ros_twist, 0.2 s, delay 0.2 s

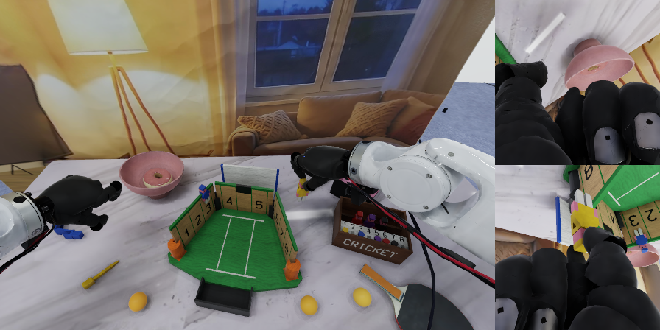R 518 -131 225, -2 38 -93, -100 -4 0, 13, tips -50 -118 188, -40 -138 195, -50 -116 104, -25 -109 113, -14 -106 107. L 463 316 201, 24 -19 -95, 97 -3 25, 33, tips -24 117 209, -10 148 210, -23 116 122, -2 109 119, 11 106 111. Camera 164 -9 619, 72 1 -69, 0 -100 -2

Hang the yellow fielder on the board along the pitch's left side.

right_twist: {linear: {x: -0.022, y: 0.148, z: 0.002}, angular: {x: 0.01, y: 0.02, z: 0.46}}
right_gripper: {position: 0.000}
right_thumb: {thumb_x: 0.000, thumb_y: 0.000, thumb_z: 0.000}
right_index: {index_x: 0.000, index_y: 0.000, index_z: 0.000}
right_middle: {middle_x: 0.000, middle_y: 0.000, middle_z: 0.000}
right_ring: {ring_x: 0.000, ring_y: 0.000, ring_z: 0.000}
right_little: {little_x: 0.000, little_y: 0.000, little_z: 0.000}
left_twist: {linear: {x: 0.000, y: 0.000, z: 0.000}, angular: {x: 0.00, y: 0.00, z: 0.00}}
left_gripper: {position: 0.034}
left_thumb: {thumb_x: 0.000, thumb_y: 0.000, thumb_z: 0.000}
left_index: {index_x: 0.000, index_y: 0.000, index_z: 0.000}
left_middle: {middle_x: 0.000, middle_y: 0.000, middle_z: 0.000}
left_ring: {ring_x: 0.000, ring_y: 0.000, ring_z: 0.000}
left_little: {little_x: 0.000, little_y: 0.000, little_z: 0.000}
